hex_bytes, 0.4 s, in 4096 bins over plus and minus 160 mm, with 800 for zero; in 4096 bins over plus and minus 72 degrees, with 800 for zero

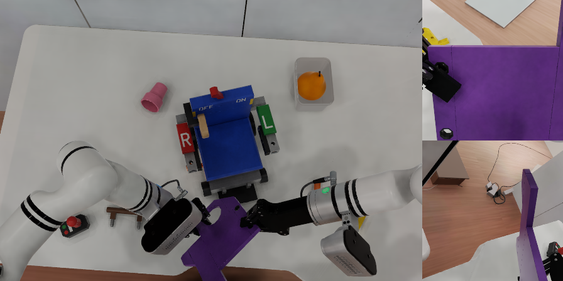R 68 749 75, -75 65 -12, -63 -66 40, 8. L -23 822 79, 48 86 -16, -70 26 -67, 24. Camera 920, 0 95 30, 100 0 0

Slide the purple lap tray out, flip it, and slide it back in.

8008008008048027FFFFF8048007C08008008005DA
